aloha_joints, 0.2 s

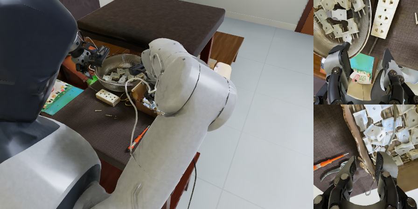R joints 59 -79 -54 -89 42 -18 47, 472 -64 107, 19 21 -96, 89 -45 8, 34. L joints -65 -45 57 -101 4 -40 -36, 473 232 137, 31 -22 -92, -95 -12 -29, 52. Camera -81 -367 714, 62 33 -71, 47 -88 0
[-1.130, -0.787, 0.989, -1.758, 0.073, -0.701, -0.623, 0.44, 1.029, -1.384, -0.946, -1.554, 0.729, -0.319, 0.827, 0.28]

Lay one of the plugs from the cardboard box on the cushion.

[-1.180, -0.724, 1.029, -1.744, 0.062, -0.773, -0.650, 0.44, 0.908, -1.442, -0.885, -1.377, 0.663, -0.447, 0.879, 0.29]
